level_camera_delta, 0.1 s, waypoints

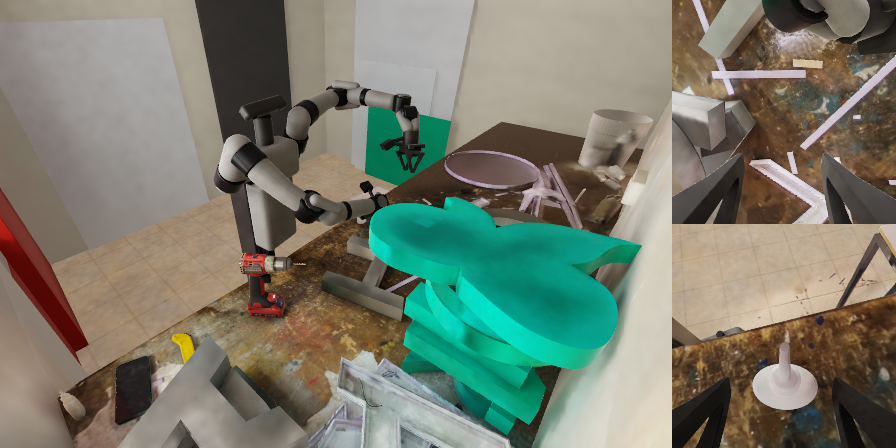R 116 748 1187, -42 65 63, 84 1 54, 64. L 267 507 1100, 3 97 -25, -28 25 93, 49. Camera 804, 0 56 83, 100 0 0

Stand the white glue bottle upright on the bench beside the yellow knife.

R500503502500501499501 L500500500500500500501
